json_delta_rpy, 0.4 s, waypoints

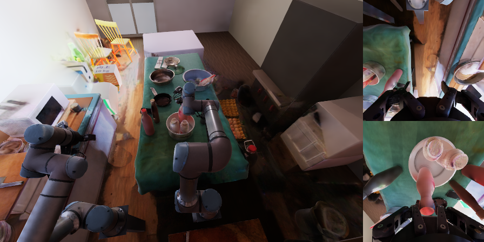R 701 -248 292, 49 4 -87, -8 100 0, 43. L 371 368 399, 46 0 -89, -3 100 -1, 88. Camera -129 -112 1110, 62 -9 -78, -14 -99 0

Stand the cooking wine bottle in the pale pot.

{"right": {"position": {"x": 0.0, "y": -1.0, "z": -13.2}, "rotation": {"roll": 0.0, "pitch": -0.1, "yaw": 0.0}, "grip": 0.09}}
